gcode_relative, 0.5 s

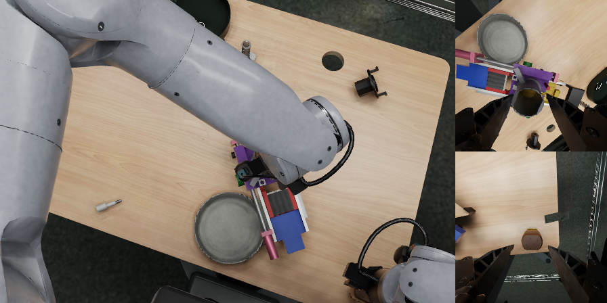R 178 -214 76, 0 1 -100, -14 -99 -1, 60. L 331 27 150, 14 12 -98, 61 77 18, 57. Camera 93 23 937, 27 9 -96, 33 -95 0

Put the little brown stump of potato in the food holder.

T1 G91 G1 X-0.7 Y-0.8 Z-26.8 A0.0 B0.0 C0.0 S60.6
T2 G91 G1 X-15.7 Y12.6 Z41.8 A-1.5 B-0.5 C-0.8 S29.8
